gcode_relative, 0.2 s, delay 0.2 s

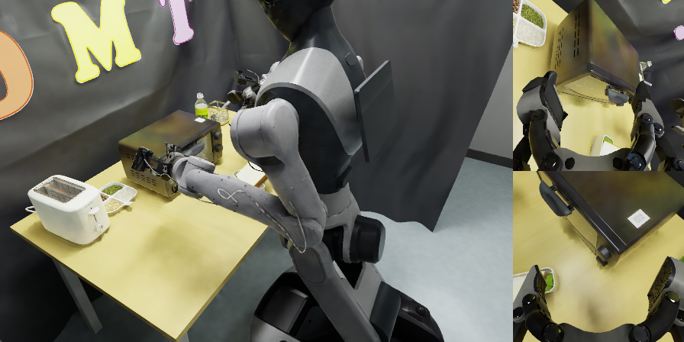R 425 -223 274, 59 65 -48, 77 -64 9, 121. L 414 186 266, 90 -35 -25, -3 -64 77, 80. Camera -331 814 872, 43 -69 -58, -85 -52 0

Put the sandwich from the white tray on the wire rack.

T1 G91 G1 X-6.7 Y3.2 Z-7.6 A-1.1 B1.2 C2.8 S120.6
T2 G91 G1 X-3.6 Y-14.0 Z-5.8 A-4.9 B1.2 C1.1 S67.1
